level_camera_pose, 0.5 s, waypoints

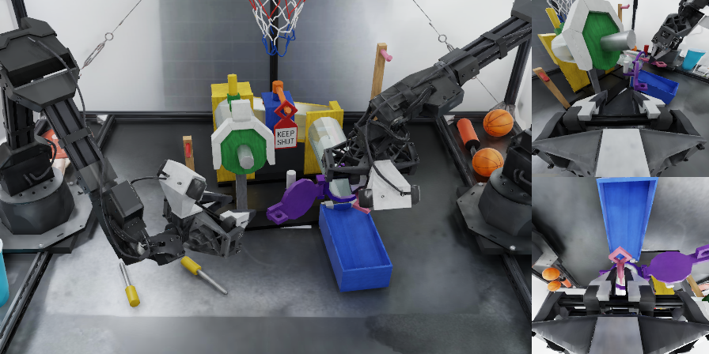R 164 593 778, -5 93 36, -99 0 -13, 15. L -48 599 737, 65 20 73, 74 1 -67, 50. Camera 729, 0 59 81, 100 0 0
R541648444495593536401500487015 L488650434565520573574501433050

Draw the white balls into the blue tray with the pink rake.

R540648447495593536401499487000 L488650434565521573574502433050
